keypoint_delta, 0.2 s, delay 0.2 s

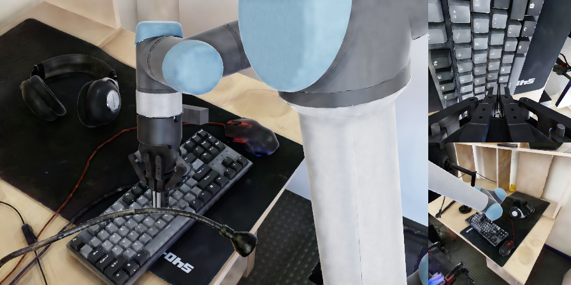R -93 787 611, -2 86 -51, 82 -28 -50, 1. Camera 852, 0 72 69, 100 0 0

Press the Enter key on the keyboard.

R523497529504499499497501504
